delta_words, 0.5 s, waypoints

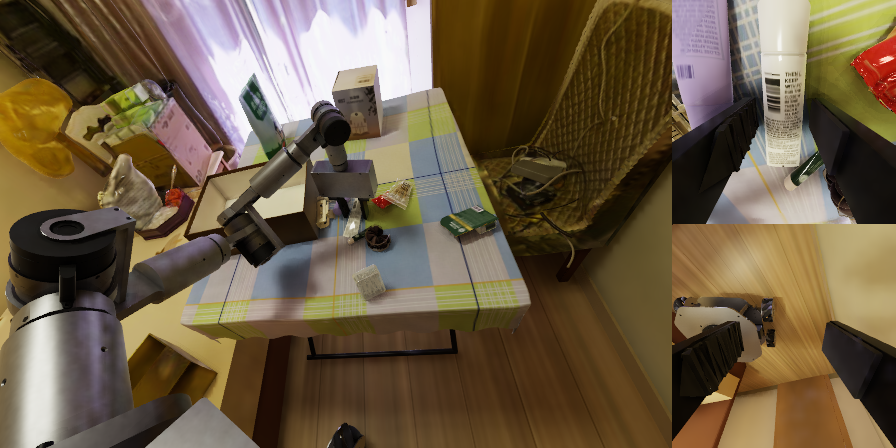R 480 597 -118, -17 95 -25, 86 2 -51, 72. L -105 579 531, -1 100 0, 96 0 -29, 46. Base. Head 35 55. Camera 596, -21 74 64, 96 27 0

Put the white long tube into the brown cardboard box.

R right 0 L left 1 down 3 near 1 tipaway 0 close 18 B500500500 E499500
